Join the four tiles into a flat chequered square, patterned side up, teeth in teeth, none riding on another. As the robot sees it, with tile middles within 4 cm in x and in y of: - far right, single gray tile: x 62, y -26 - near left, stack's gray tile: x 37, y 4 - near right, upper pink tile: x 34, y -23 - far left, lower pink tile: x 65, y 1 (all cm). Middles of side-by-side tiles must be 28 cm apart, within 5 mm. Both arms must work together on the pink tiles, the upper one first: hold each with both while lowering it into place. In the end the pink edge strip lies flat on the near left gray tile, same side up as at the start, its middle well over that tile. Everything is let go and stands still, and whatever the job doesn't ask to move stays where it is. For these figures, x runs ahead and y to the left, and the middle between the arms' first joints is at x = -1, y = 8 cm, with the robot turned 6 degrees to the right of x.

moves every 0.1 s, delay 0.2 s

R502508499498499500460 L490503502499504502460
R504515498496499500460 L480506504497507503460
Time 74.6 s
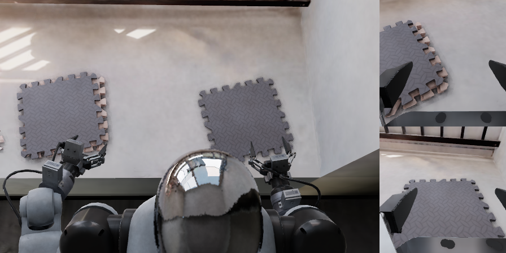C571 R559767333487526596599497514099e577714177 L423769334524557579595501470099e417723188

R508528497492498499460e529501509 L460511509495512506460
R510536497490497499469e534503512 L449515512493517508471e431478538
R510541496489496498481 L435518515492519509482e426471549
R512541496489496498490 L431522513490520510492
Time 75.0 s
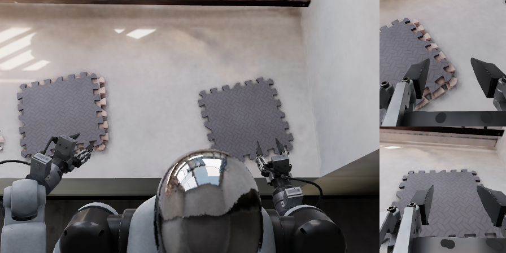C571 R561776332485535592599498517050e582715179 L412772337534563570588506452049e401719197

R512538497490496499500 L428522513490519510500
R512535497490497499500 L428520515491520510500
R509527498493498499500 L428521514491520510500
R506518499495499499500 L428522513490519510500
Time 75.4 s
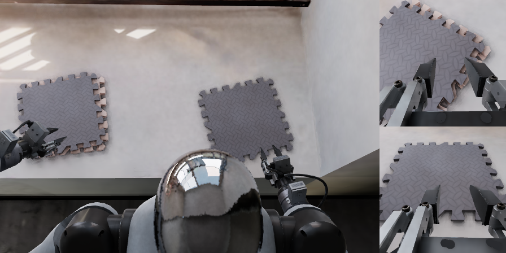C571 R565792330481549585597499522041e590717184 L388779342544576548566508426041e376705221

R504510499 L428521512490519510500
R501503500 L427520512491519511500
L431518509491516511500
L436518504491514511500
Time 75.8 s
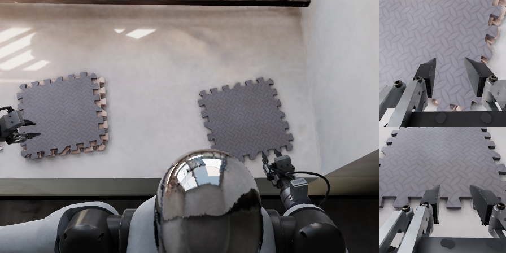C571 R566797330481553582597499523041e592719186 L365787349547585525538506408041e365687255

L452517499493511508500
L463511499495507506500
L479504500498503504500
L490501502
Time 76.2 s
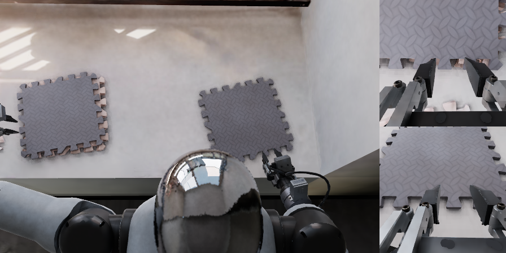C571 R567797330481553582597499523041e592719186 L347792350541591509522500402041e368675285

L498500500
hold
hold
hold
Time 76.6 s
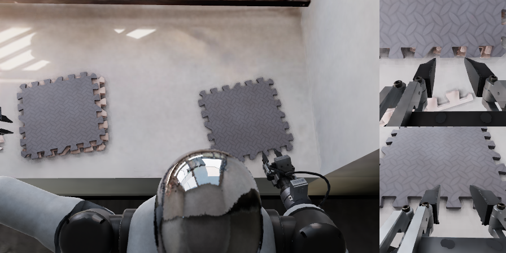C571 R567797330481553582597499523041e592720186 L345792350539592509521500402041e370677289

hold
R500506501 L502506501
R500513501 L504512502
R500521500 L508519503
R500526499 L509522505
R500523498 L506520503
R499518498 L502515502e501515503
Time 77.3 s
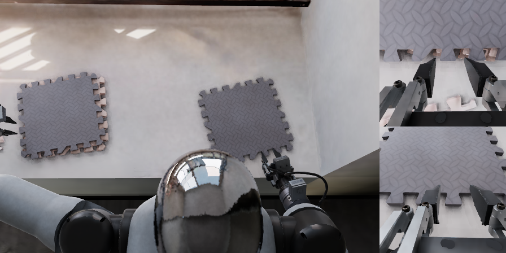C571 R567803331481553583597499523041e592722188 L347799351539592509521500402041e370680291

R499512499 L499511502e500513499
R499509500 L500508501
R499505500 L498505499
R499502499
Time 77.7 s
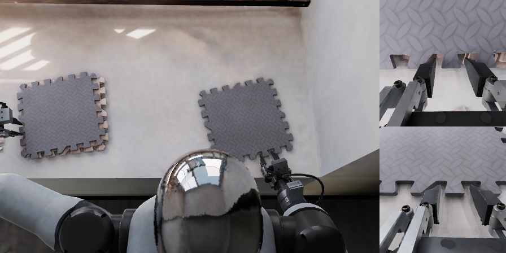C571 R567809330481553582597499523041e591725189 L348804351539592508521500402041e371683292

R499501499500500500460 L500500502500500500460
R499501499500500500460 L501499502500500499460
R499501499500500500470 L501499502500500499471
R499501499500500500476 L500500501500500500476
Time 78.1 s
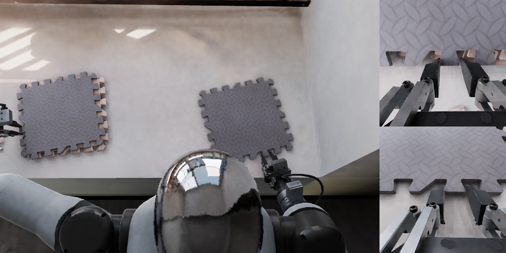C571 R567809331481553583597499523025e591725189 L348804351539592508521500402024e371684292

R499501499500500500476 L501500501500500500476
R499500499500500500476 L501500501500500500476
R499498500 L501496500
R500496500 L500492500
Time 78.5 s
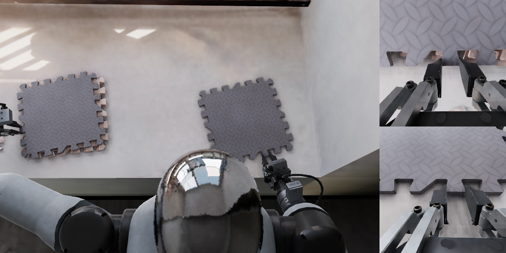C571 R567809331481553583597499523025e591725189 L348805351539592508521500402024e371684292

R500492500 L500487500
R500489500 L499484498
R501491502 L500489499
R502494502 L501497499e497500493
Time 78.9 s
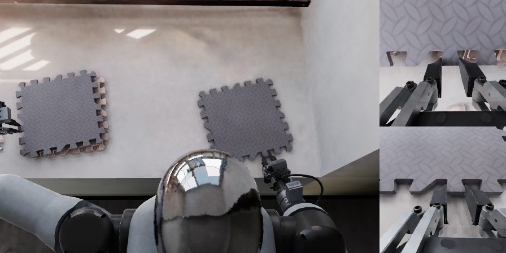C571 R566808330480554582597500523025e591724189 L347800352539592508521500402024e370682291

R502497502 L501501497e498502495
R502497502
R502497502
R501497502
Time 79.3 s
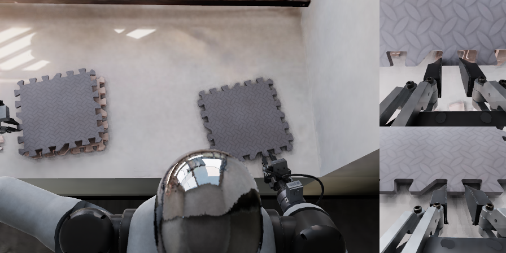C571 R566807330480554582597499523025e591724188 L348799352539592508521500402024e369681289

R501497502
R501498501
hold
hold
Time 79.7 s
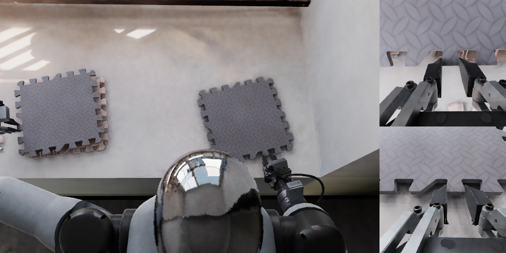C571 R567807330481553582597499523024e591724188 L348799352539592508521500402024e369681289

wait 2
R502500509500501500490 L506500499
R504500518500502500490 L512500499
R509499536501505500490 L523500499501502499490
R511500547500506501490 L530500498
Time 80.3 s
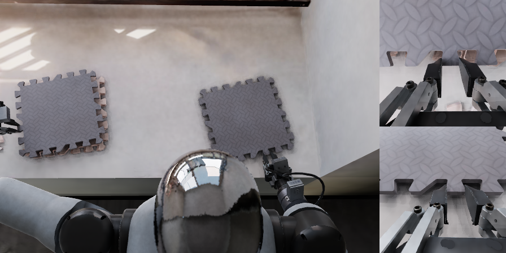C571 R568806334482553583598499522024e591728191 L349799351539592508522500402024e369680286

R513499558501507501490 L541500497500502499490
R515499562501508500490 L548500497500503499490
R515500564501509500490 L554500497501504498490e494499477
R514499564501508500490 L554500496501504498490e495502479
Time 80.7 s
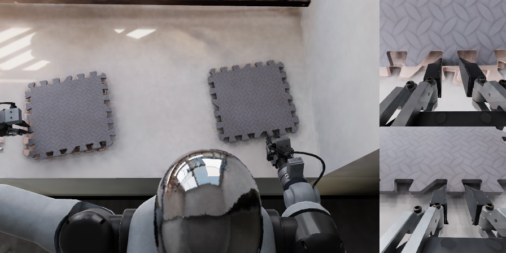C571 R574806354490553584599499512024e589741204 L362799350538592507519500402024e366677279

R512500558501507501490 L554499496501504498490
R511500553501507501490 L554498498501504499490
R508504539500505500490 L553499497500504499490
R505507528500503500490e502510528 L553499496500504498490
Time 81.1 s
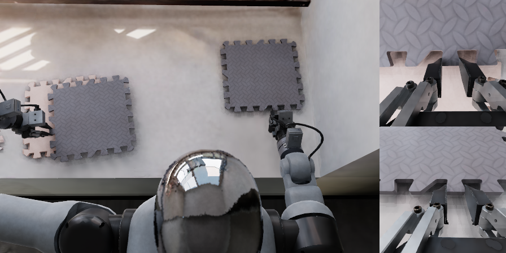C571 R580805378500552585600499501024e586754221 L381800348539592506515500401024e365677273

R502511513e506503515 L552499496500503499490
R499512504 L551499495501503499490
R498509500 L552499495501504499490
R499504500 L551499495500504499490
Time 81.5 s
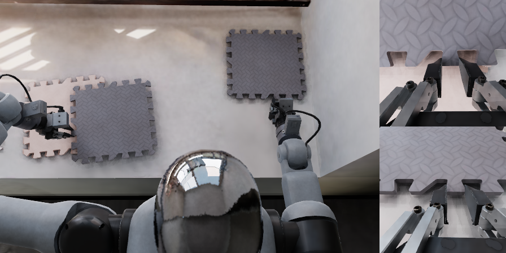C571 R581808385502552586600499498025e586757230 L401800346540592505512500401024e365677272

R499501501500500500516 L551499495500504499490
R499500501500500500516 L551500493500504499490
R499500501500500500515e507498502 L551501492500504499490
R499501500500500500505e508498502 L552500493500504499490
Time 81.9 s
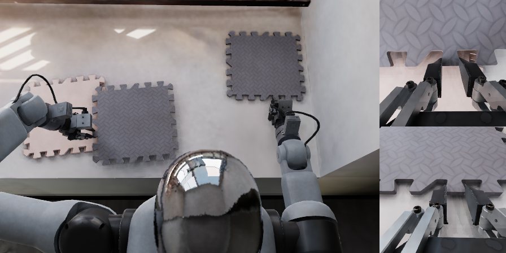C571 R581809385502552586600499498035e586757230 L420800345540591504508501400024e366676277

R498492498 L550501493499503499490
R498485496 L550502493499503499490
R500477481 L549504493500504500490
R501476466 L549505492500504500490
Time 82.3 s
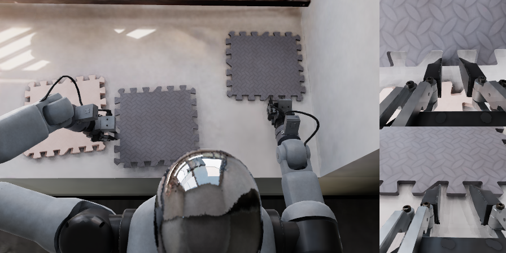C571 R580806384502552585600499499039e588755227 L439801344541591502504500400024e369674286

R499483450 L545505492499503499490
R498486442 L539505493499503499490
R498490436e508459443 L531504495
R498489436e506453444 L527503495
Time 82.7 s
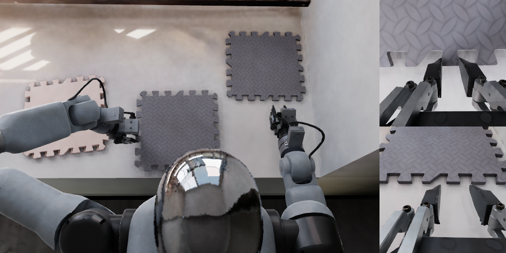C571 R580800367502552586600499498039e589747212 L457803342541591500500500400024e374675298

R497489436499500500500 L520502496500501500490
R498490436 L515502497
R497490438 L507501499e501505503
R498492438 L503501499e499504499
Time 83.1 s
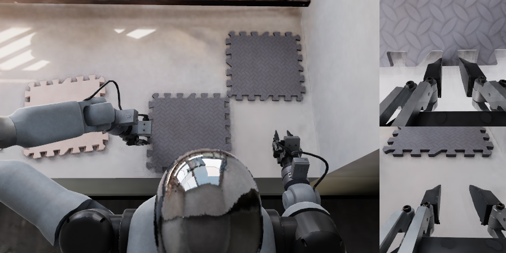C571 R580795341502551586600499498039e589728191 L465803341541591500499500400024e377676303

R498493446
R499494454498500501500
R499495468
R499497477
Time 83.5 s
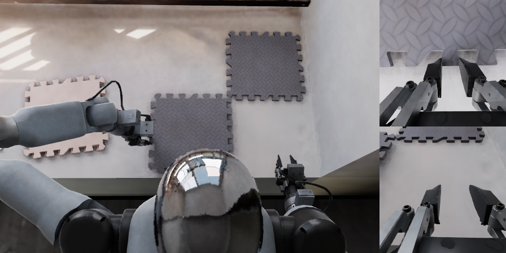C571 R579792320502552585600499499039e586709178 L465804341541591500499500400024e377677304

R499498489
R500500495
hold
hold
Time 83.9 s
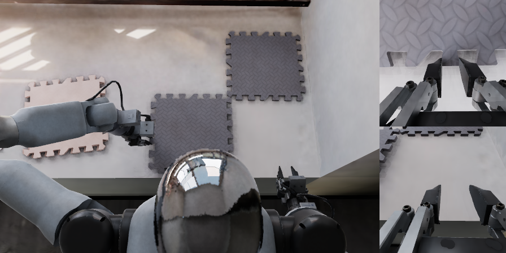C571 R579791314501553585600499499039e585701175 L465804340541591500499500400024e378677304

hold
L501503503500501500490
L501506505
L501507506500501499490
L500506505
L499504503
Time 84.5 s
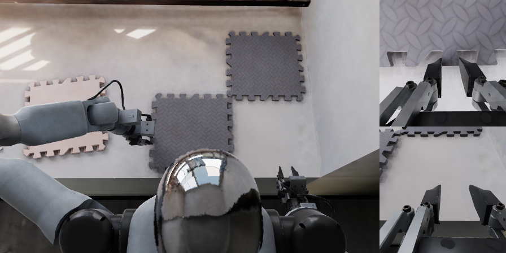C571 R579791314502553585600499499039e585701175 L466805342542591499498500400024e378678305

L500504502
L501505501
L500506501
L500505501
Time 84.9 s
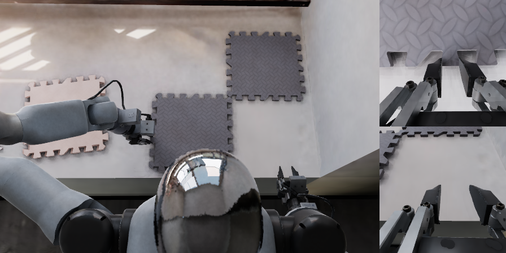C571 R579791314502553585600499498039e585701175 L466807342542591499497500400024e379679306

L500503502
hold
hold
hold
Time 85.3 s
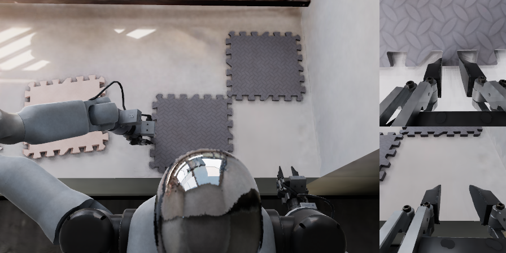C571 R579791314502553585600499499039e585701175 L466808343542591499497500400024e379679307

hold
L500500500500500500514
L500499500500500500513
L500490500500500500512
L499481500
L483472498
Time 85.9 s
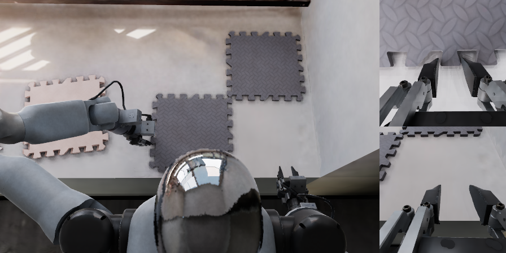C571 R579791314502553585600499499039e585701175 L466808343542591499497500400036e378678305

L466468496
L455476496501494500500
L456483496501488499500
L458493491500481499500
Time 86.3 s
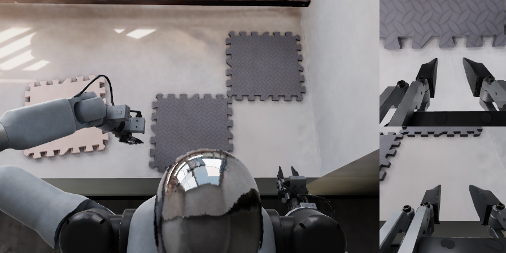C571 R579791314502553585600499499039e585701175 L454796343542591501500501400037e372675292

L461497493501477499500
L464500492501476498500
L465500494502476498500
L464500494502475499500
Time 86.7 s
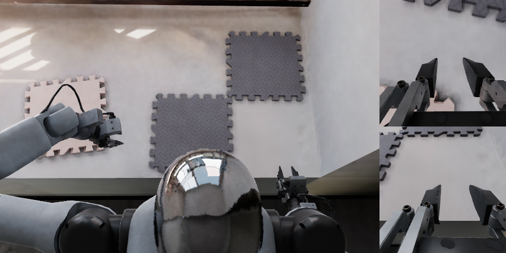C571 R579791314502553585600499499039e585701175 L437795340541590515531502405037e365679266

L464499493501476499500
L465498495501476498500
L464498497502475498500
L463499495502475498500
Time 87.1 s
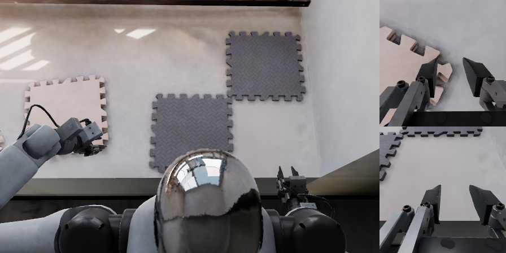C571 R579791314502553585600499499039e585701175 L421796337534589530562502422037e365688242

L463499495502476498500
L463499495502476499500e512505467
L462499496502475499500e511501473
L462500493501476499500
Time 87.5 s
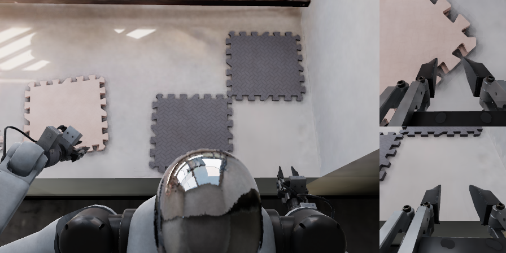C571 R579791314502553585600499499039e585701175 L405796336523588543586503449037e370694224

L462501493501476498500
L462500495501475498500
L461500495501475499500e507501487
L467500496501479499500e502493494
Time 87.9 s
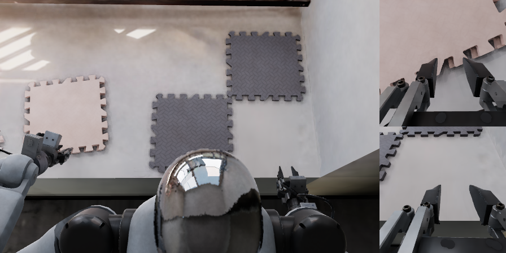C571 R579791314502553585600499499039e585701175 L389796333508587549598502482037e375696215

L470501495501483500500
L478501496501487500500
L485501497500490499500e498492501
L493500499500495499500e495488505
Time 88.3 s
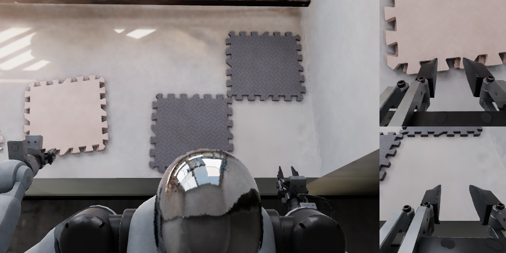C571 R579791314502553585600499499039e585701175 L376796331495586551600501508037e377696212

L496500499
hold
hold
hold
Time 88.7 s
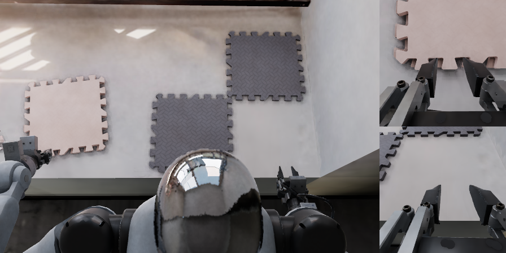C571 R579791314502553585600499499039e585701175 L375796331493586551599500512037e376695212

L501509500
L501518499
L501523498e489489518
L499522499e487487521
L500518497
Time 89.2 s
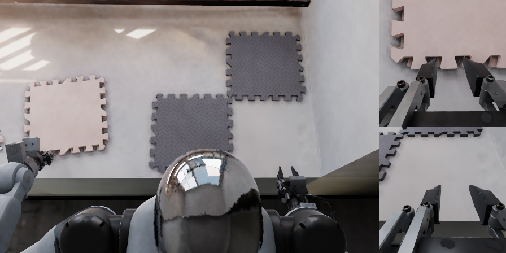C571 R579791314502553585600499499039e585701175 L375801332493585552599500513037e375694215

L499515496
L500507499
hold
L501500501500499499463
